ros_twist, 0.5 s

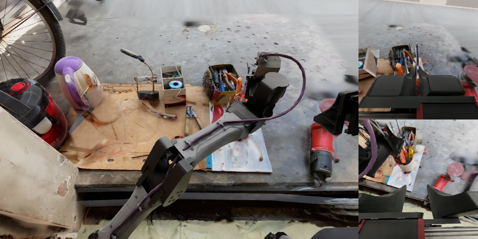R 305 -372 295, 83 24 -51, 26 -97 -3, 59. L 498 -245 235, 97 -20 -10, -20 -98 10, 6. Camera -8 3 700, 59 3 -80, 1 -100 -2

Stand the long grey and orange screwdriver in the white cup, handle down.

right_twist: {linear: {x: 0.000, y: 0.000, z: 0.000}, angular: {x: 0.00, y: 0.00, z: 0.00}}
right_gripper: {position: 0.060}
left_twist: {linear: {x: -0.001, y: 0.002, z: -0.015}, angular: {x: 0.00, y: 0.00, z: 0.00}}
left_gripper: {position: 0.000}
